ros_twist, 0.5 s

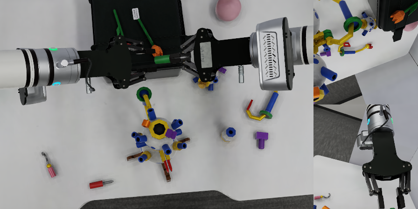R 422 -21 330, 14 87 -47, 94 4 34, 4. L 423 33 322, 21 -85 -48, 94 4 34, 28. Camera 160 27 977, 27 -1 -96, -5 -100 0

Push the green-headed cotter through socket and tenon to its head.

right_twist: {linear: {x: 0.000, y: 0.000, z: 0.000}, angular: {x: 0.00, y: 0.00, z: 0.00}}
right_gripper: {position: 0.000}
left_twist: {linear: {x: 0.005, y: -0.023, z: -0.013}, angular: {x: 0.02, y: 0.00, z: 0.02}}
left_gripper: {position: 0.025}
